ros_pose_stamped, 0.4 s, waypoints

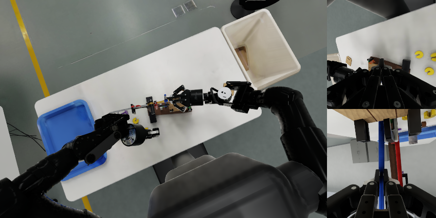R 360 -15 149, 30 91 -29, -93 35 11, 8. L 224 88 237, -19 -48 -86, 10 86 -50, 0. Camera 235 51 926, 11 -4 -99, -33 -94 0
right_pose: {position: {x: 0.3601, y: -0.0154, z: 0.1485}, orientation: {x: -0.432, y: 0.676, z: 0.375, w: 0.465}}
right_gripper: {position: 0.0082}
left_pose: {position: {x: 0.2235, y: 0.0875, z: 0.2374}, orientation: {x: -0.074, y: -0.961, z: 0.255, w: 0.078}}
left_gripper: {position: 0.0000}

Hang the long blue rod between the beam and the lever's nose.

right_pose: {position: {x: 0.3563, y: -0.0143, z: 0.1600}, orientation: {x: -0.444, y: 0.666, z: 0.359, w: 0.480}}
right_gripper: {position: 0.0000}
left_pose: {position: {x: 0.2235, y: 0.0875, z: 0.2374}, orientation: {x: -0.074, y: -0.961, z: 0.254, w: 0.077}}
